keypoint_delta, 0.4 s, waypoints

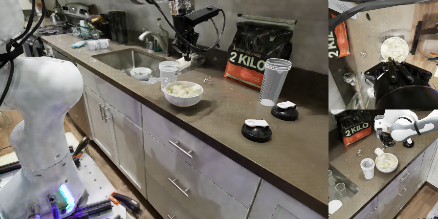R 92 233 795, 18 98 11, -75 21 -63, 3. Camera 432, 0 51 86, 100 0 0

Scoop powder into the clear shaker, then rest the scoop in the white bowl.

R543542516456510479472502477
